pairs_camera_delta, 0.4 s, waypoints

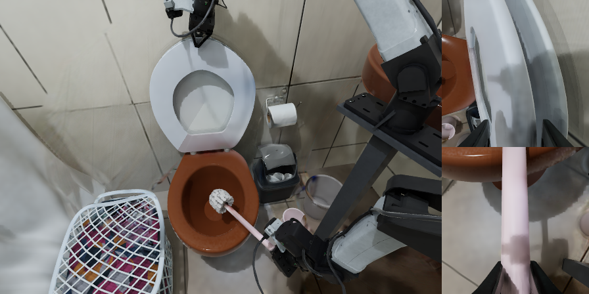R 165 314 693, -32 30 90, 74 -51 44, 20. L -71 -330 699, -26 45 85, -1 -88 47, 39. Camera 1122, -4 -69 -72

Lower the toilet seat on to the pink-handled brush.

R: position x=+0 y=+0 z=+0 rotation rx=+0.0 ry=+0.0 rz=+0.1 grip=-20 | L: position x=+4 y=+20 z=+15 rotation rx=-0.8 ry=+1.6 rz=-0.7 grip=+1
